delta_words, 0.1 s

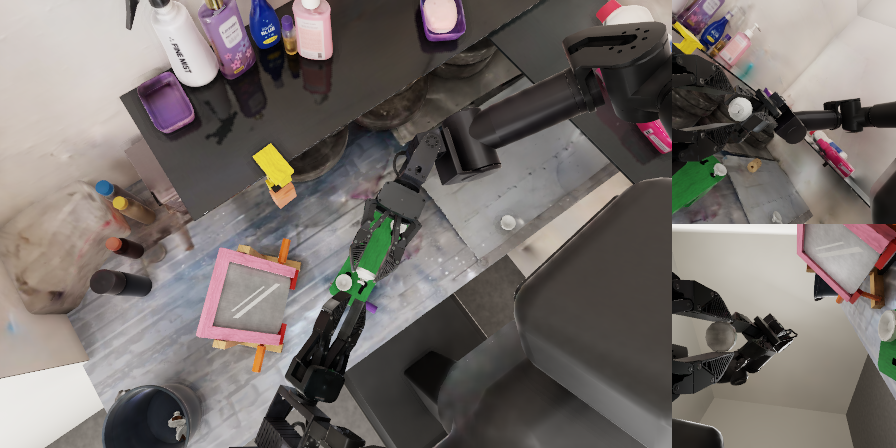R 53 672 67, -44 0 -90, 90 9 -43, 36. L 25 674 14, 44 0 90, 63 71 -31, 35. Camera 950, 0 98 22, 100 0 0

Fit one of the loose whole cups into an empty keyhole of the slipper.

R close 36 L left 9 up 23 near 18 tipaway 0 open 42
